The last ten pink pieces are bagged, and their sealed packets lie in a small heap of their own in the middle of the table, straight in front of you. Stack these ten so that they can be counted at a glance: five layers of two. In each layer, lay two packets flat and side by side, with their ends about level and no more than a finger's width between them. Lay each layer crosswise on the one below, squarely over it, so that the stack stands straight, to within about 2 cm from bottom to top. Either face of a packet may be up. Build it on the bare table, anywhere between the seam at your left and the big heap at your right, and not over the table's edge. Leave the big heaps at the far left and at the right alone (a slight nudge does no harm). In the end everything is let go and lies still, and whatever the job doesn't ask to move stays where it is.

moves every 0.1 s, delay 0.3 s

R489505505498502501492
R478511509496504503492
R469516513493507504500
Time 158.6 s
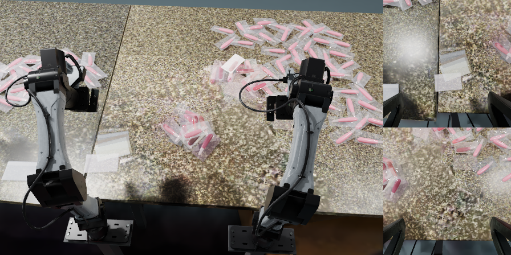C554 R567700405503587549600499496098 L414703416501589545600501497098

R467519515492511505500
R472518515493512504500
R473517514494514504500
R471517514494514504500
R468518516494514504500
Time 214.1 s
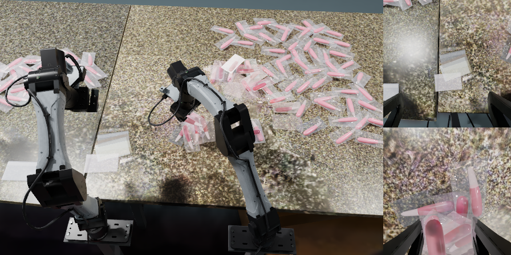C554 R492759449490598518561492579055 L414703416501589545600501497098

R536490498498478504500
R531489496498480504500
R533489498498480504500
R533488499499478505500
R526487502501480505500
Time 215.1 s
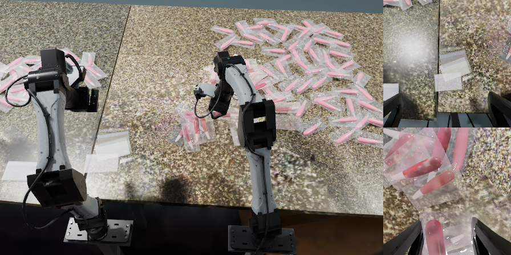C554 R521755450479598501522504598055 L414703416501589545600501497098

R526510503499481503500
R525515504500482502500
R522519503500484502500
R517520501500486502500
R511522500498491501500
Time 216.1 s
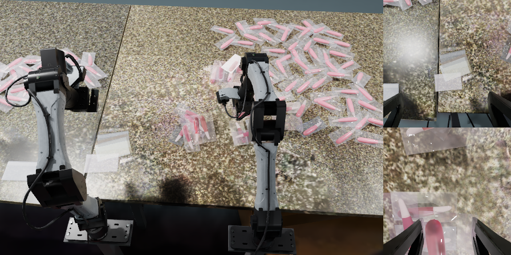C554 R540762452479597489487508599055 L414703416501589545600501497098

R501519494497500500500
R501516492496500500500
R501513492
R501510493
R501508492
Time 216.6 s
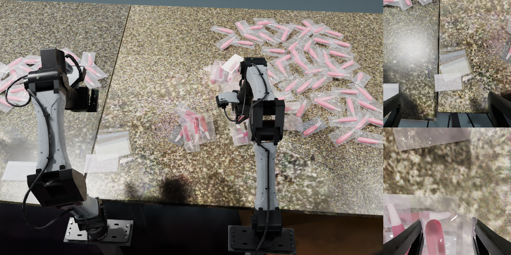C554 R540768451479597487486510598055 L414703416501589545600501497098

R501503494
R501499496
R501496498
R501496498
R501495498
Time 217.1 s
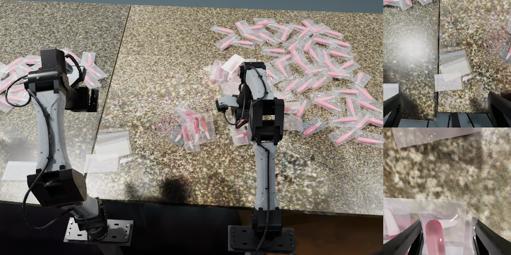C554 R540772450479597484486513598055 L414703416501589545600501497098

R501494499
R501494501
R501496501
hold
hold
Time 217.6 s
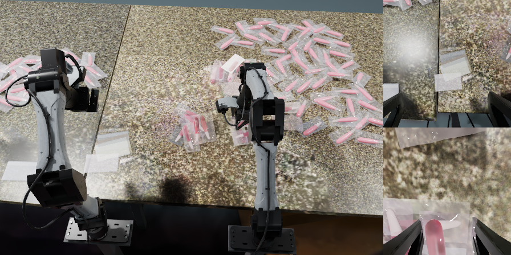C554 R540772449479596484485513598055 L414703416501589545600501497098

hold
hold
hold
R500500500500500500514
R500500500500500500506
hold
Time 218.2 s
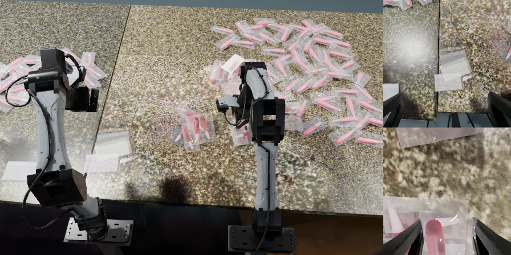C554 R540771449479597485486512598055 L414703416501589545600501497098

hold
hold
hold
R500498501
R501496501
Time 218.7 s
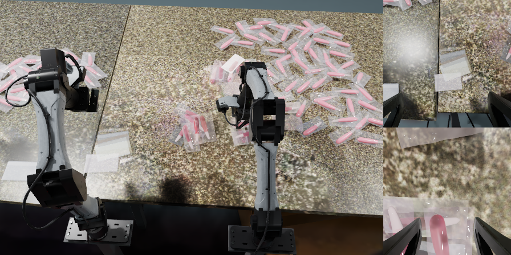C554 R540771449479597485486512598061 L414703416501589545600501497098

R501492504
R502489506
R501479509504500500500
R500476508505500500500
R497468505505504499529
R494457505506509498529
R482455503507515496514
R472459502506520495500
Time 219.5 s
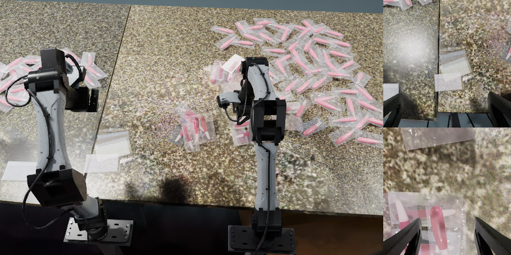C554 R541765450479597487486510598068 L414703416501589545600501497098

R460472498502522493500
R455486495499523493500
R456495496499525493500
R458496495501526493500
R469495496502522494500
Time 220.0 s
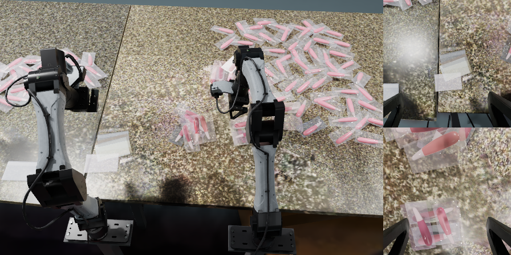C554 R532751450481598496502504600089 L414703416501589545600501497098

R469497494501522494500
R469499495502523495500
R471501496502521495500
R473499494502519495500
R478498496502517496500
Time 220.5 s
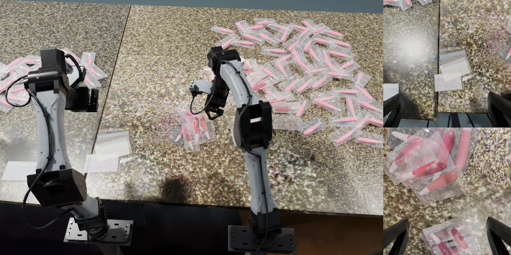C554 R516750448487599501526502596089 L414703416501589545600501497098

R481498498503515496500
R483498499503513497500
R487498501503510497500
R489498502503509498500
R489498503503507498500
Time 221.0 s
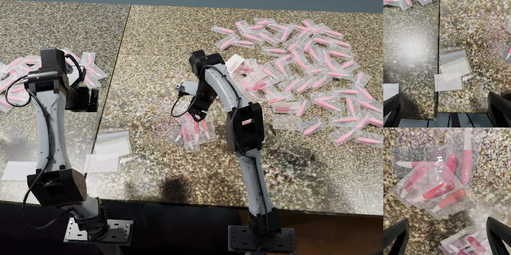C554 R506750446492600504544500590089 L414703416501589545600501497098

R488498503503507498500
R486498503503506498500
R486499502503506498500
R489502502502505498500
R492504502500527500500
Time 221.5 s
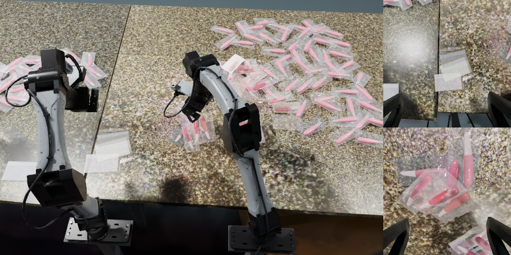C554 R503750445493600507551498586089 L414703416501589545600501497098

R495504503498549503500
R496504504497566505500
R496504504496575506500
R496504504497556504500
R496504504499535501500
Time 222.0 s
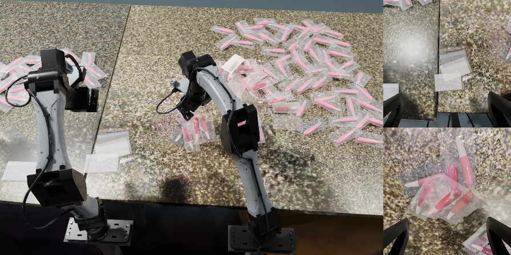C554 R500749444493599508572499569089 L414703416501589545600501497098

R496506503499518499500
R496506502499509498500
R496507502500505498500
R496509502499503498500
R497510502499502498500
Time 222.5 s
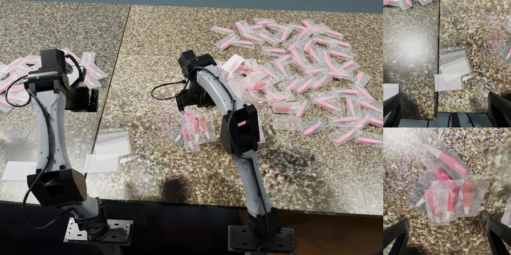C554 R500748445493599509597505522089 L414703416501589545600501497098

R498509502
R500505501
hold
hold
hold
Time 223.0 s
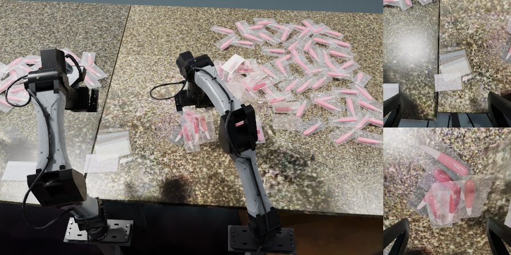C554 R499750445494599509598504518089 L414703416501589545600501497098

hold
R498504511503499501495
R495509522505499502495
R495517531507499503490
R496523535508499503490
R500516522505499502490
R505516514501500500490
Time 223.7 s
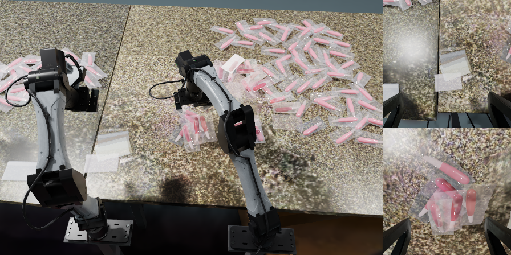C554 R497751450493599513598505518083 L414703416501589545600501497098

R507517512498500498490
R506521510498500498490
R507522505498500498490
R507516502499500499490
R509515499499500499490
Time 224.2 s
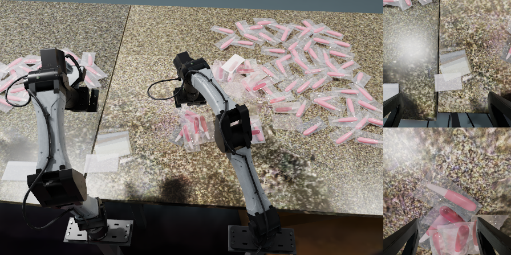C554 R494759458491598519598506519064 L414703416501589545600501497098

R509513498498500499490
R509508497499500499490
R508502500500500500490
R509501498499500500490
R509497496500500500490
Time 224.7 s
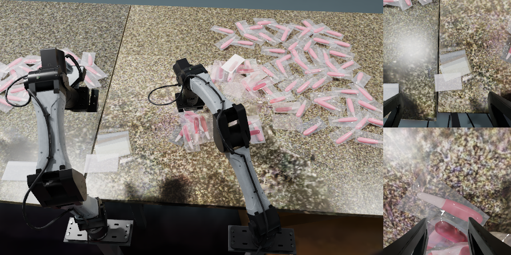C554 R494767459491598518598505519045 L414703416501589545600501497098

R510497493500500500490
R511495486499500500490
R512492481499500499491
R512495479499500499494
R512495479
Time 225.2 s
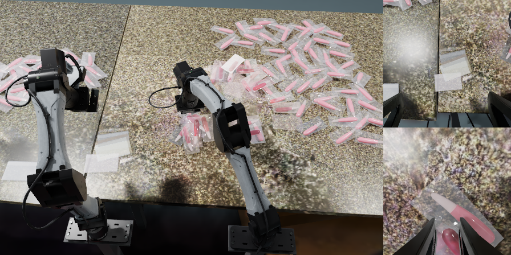C554 R494770458491598518598505519026 L414703416501589545600501497098

R512494478
R510492478
R508488479
R506486480
R505487480
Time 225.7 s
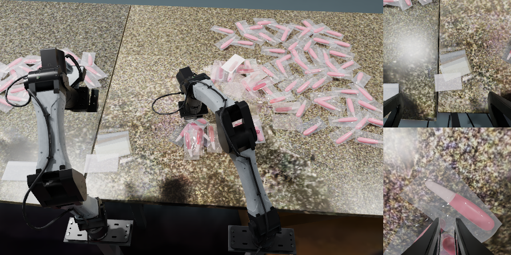C554 R498771452492598516598504519019 L414703416501589545600501497098

R504487481
R505488480
R505489480
R505490480
R505491481
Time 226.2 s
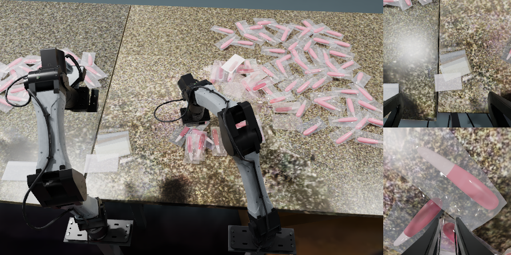C554 R500772444493599515598504519019 L414703416501589545600501497098

R505492480
R506493479
R504488486
R503482494
R502472497
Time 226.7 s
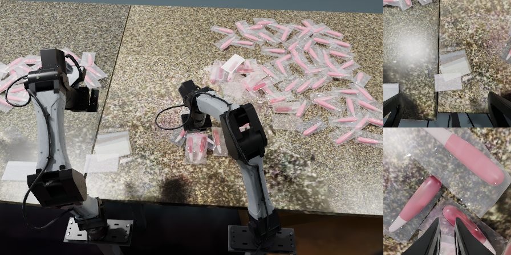C554 R501773438493598517598504519019 L414703416501589545600501497098

R501460500502500502500
R500447498501500502540
R500437492499500501540
R500447485498500500540
R500462481499500501533
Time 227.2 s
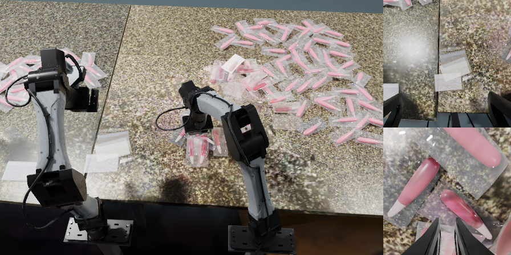C554 R502769434495599512598502519029 L414703416501589545600501497098

R501475478498501501520
R503481478497501500505
R503483481
R503486483498501501500
R503487483
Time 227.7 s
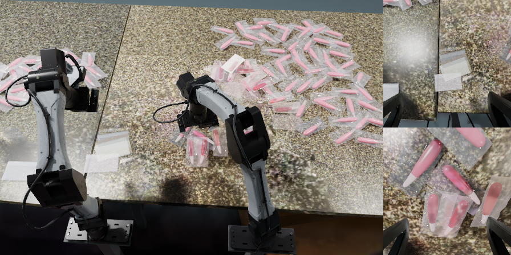C554 R503757427499600504598500519089 L414703416501589545600501497098

R504490482498501501500
R504491482497500501500
R504491481497500500500
R504491482
R503491483498501501500
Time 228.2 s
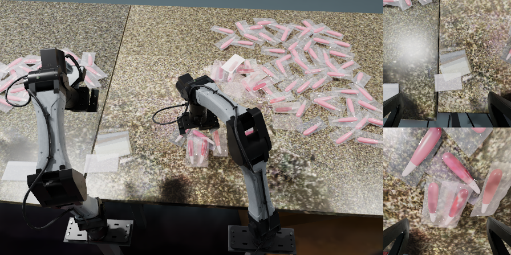C554 R503756424500600502598499519089 L414703416501589545600501497098

R503490487
R503490489
R503491490
R503491491
R503491490
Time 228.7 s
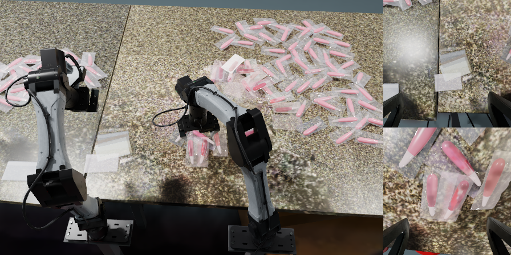C554 R504756421502600500598498519089 L414703416501589545600501497098

R503491491
R501492493
R500496496
R500500497
R500501498
hold
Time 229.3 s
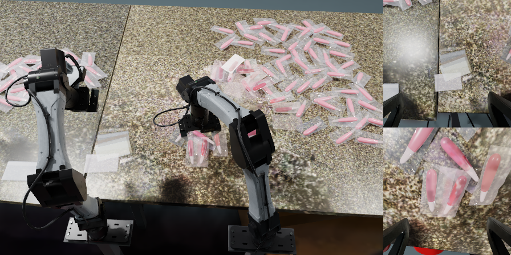C554 R505753420501600500598499518089 L414703416501589545600501497098

hold
hold
hold
R513502497502501502495
R526503494504503503495
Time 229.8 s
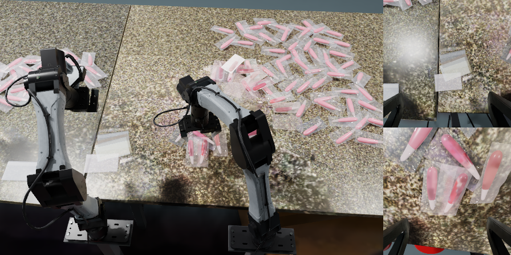C554 R504753419501600499598500518089 L414703416501589545600501497098

R536505494506505505490
R541506497507506506490
R536507497505504505491
R531516496504503505500
R528524499506502505500
R521521498504501504500
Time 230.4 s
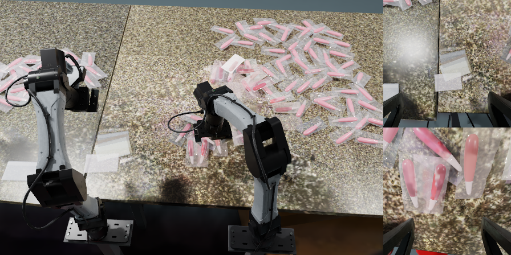C554 R518756415495600505599504510074 L414703416501589545600501497098

R513522500503501503500
R505524505504501504500
R502524504502501503500
R501521502
R500517504
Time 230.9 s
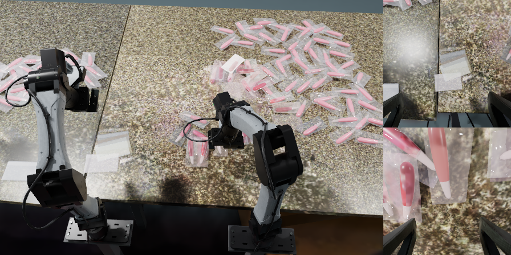C554 R525764414490599512599509506073 L414703416501589545600501497098

R500517504
R501518503
R501518502
R501517502
R501516502
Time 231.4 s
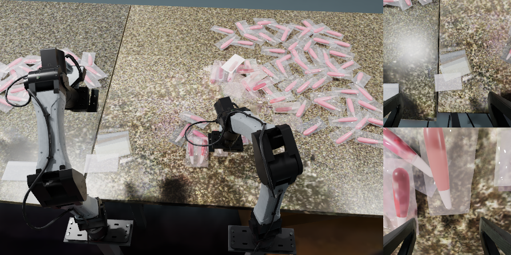C554 R525769415488598515599511505073 L414703416501589545600501497098

R501516502
R501516502
R501517501
R501517501
R501516502
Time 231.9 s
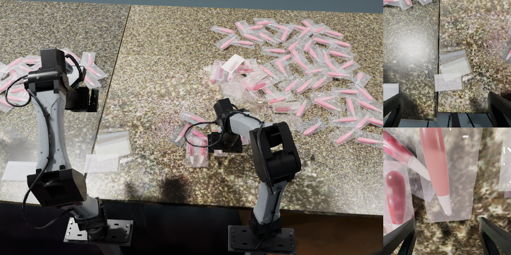C554 R524772416488598515599511505073 L414703416501589545600501497098

R501515502
R501513502
R501512501
R501511501498500500495
R501511501498500500495
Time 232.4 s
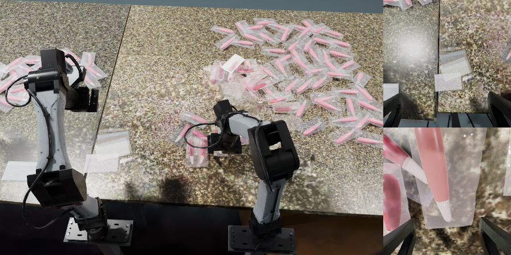C554 R524774416488598515599511505073 L414703416501589545600501497098

R501511501498500500490
R501511501498500499490
R502509500498500499490
R502505500500500500490
R501499500500500500490
